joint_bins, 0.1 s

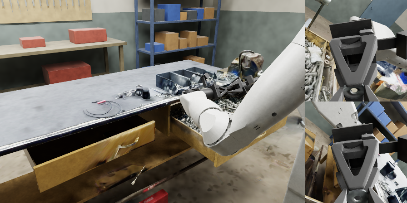R joints -2 -26 18 93 0 41 53, 504 -48 68, 16 99 0, 71 -12 69, 21. L joints 22 28 -42 -81 49 27 67, 507 -32 67, -17 -99 0, -78 13 61, 21. Camera -175 888 479, 75 -52 -40, -57 -82 0

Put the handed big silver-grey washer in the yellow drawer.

128 128 128 128 128 128 128 44 128 128 128 128 128 128 128 95
